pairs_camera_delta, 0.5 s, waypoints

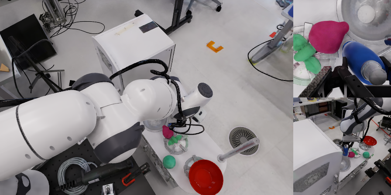R 154 119 1033, -22 43 88, -7 -90 43, 54. Camera 1034, 0 -48 -88

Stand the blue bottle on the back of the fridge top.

position x=+7 y=-37 z=-92 rotation rx=-0.1 ry=+0.0 rz=+0.0 grip=-40
